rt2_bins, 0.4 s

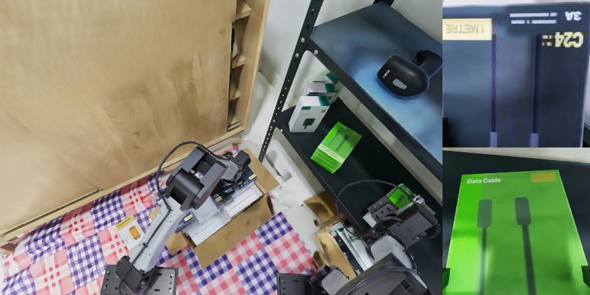R 211 -507 467, 49 -62 -62, -78 -63 1, 88. L 372 44 235, 20 23 -95, 58 -81 -7, 87. Camera -8 31 1226, 49 1 -87, 4 -100 2

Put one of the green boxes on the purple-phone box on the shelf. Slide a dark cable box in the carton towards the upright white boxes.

0 128 128 128 129 128 128 81 128 127 128 128 128 128 96
